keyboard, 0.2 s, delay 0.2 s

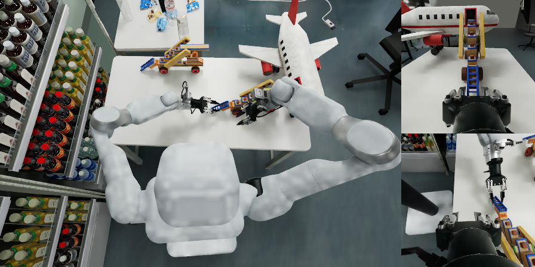R 168 1010 407, -46 89 -5, 2 7 100, 41. L 93 1168 550, 88 46 7, 7 0 -100, 41. Camera 1216, -1 95 32, 100 1 0

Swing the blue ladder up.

L> a1
